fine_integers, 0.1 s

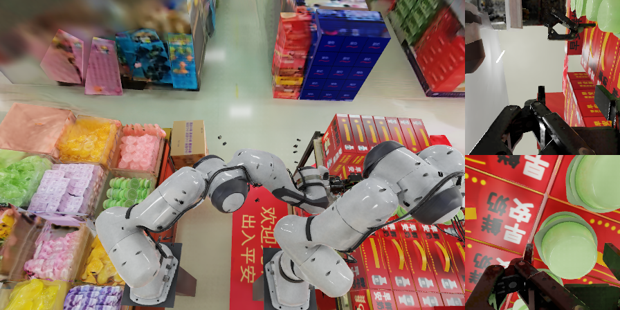R 256 -815 245, -1 1 -100, 94 34 0, 78. L 331 -590 330, 15 -99 -1, 0 1 -100, 59. Camera -142 -35 1321, 51 1 -86, 4 -100 1
25566,-81466,24493,-17958,-25675,-10,7789,33113,-59031,33039,-1582,21529,-21380,5875

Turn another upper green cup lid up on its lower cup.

25621,-81533,24050,-17964,-25679,-10,3983,33095,-59039,33044,-1569,21537,-21381,5852
